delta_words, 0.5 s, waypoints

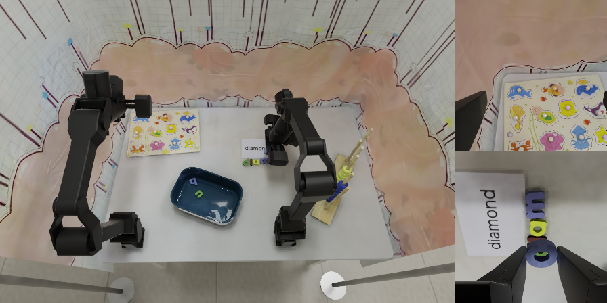R 157 856 475, -21 98 -1, 2 -1 -100, 21. L -297 664 532, -1 64 77, 100 1 0, 86. Camera 954, 1 88 48, 100 -2 0

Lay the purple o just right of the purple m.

R right 37 down 60 away 4 tipaway 0 close 4 L right 0 tipaway 0
